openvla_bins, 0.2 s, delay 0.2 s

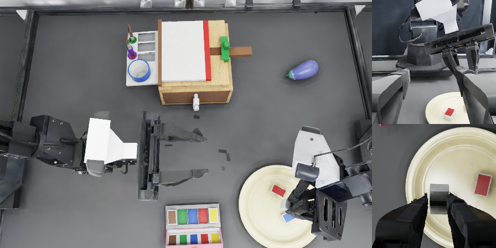R 197 150 557, -45 42 79, 32 -75 59, 18. L 24 51 493, 99 -3 -16, -2 95 -30, 46. Camera 679, -1 -30 -95

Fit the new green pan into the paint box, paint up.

119 123 125 114 115 149 54 128 128 128 128 128 128 190
